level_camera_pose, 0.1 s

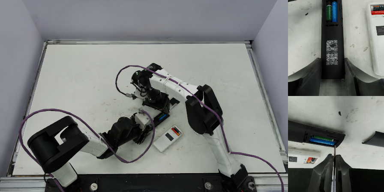R 94 904 465, 21 98 -3, 44 -7 90, 2. L 5 928 391, 69 45 56, 63 0 -78, 40. Camera 947, 0 86 51, 100 0 0
R524726366521598497544493590002 L501732348569545556563500422040

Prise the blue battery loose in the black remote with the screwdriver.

R524727366521598496544494590000 L498738345565554554564501423020
